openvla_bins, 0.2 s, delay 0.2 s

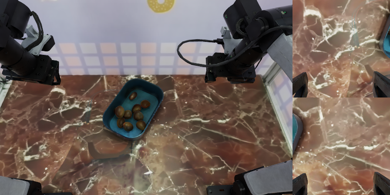R 213 -53 595, -9 32 94, 100 4 8, 75. L -286 -52 577, 4 29 96, 99 14 -8, 74. Camera 709, 1 -55 -83

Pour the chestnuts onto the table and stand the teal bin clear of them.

94 141 149 103 129 145 145 157 134 155 105 137 143 145
